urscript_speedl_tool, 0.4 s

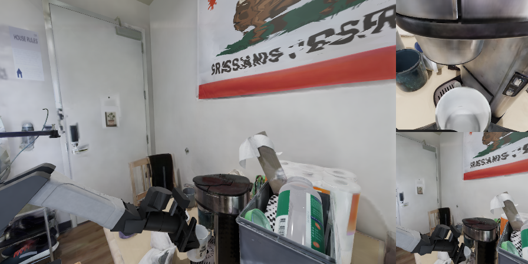R -27 443 501, 79 45 42, 47 -1 -88, 70. Camera 562, 0 13 99, 100 1 0

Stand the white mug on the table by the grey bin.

speedl(in_tool([0.018, 0.002, -0.006, 0.00, 0.03, 0.01]), a=5)
rq_move(155)
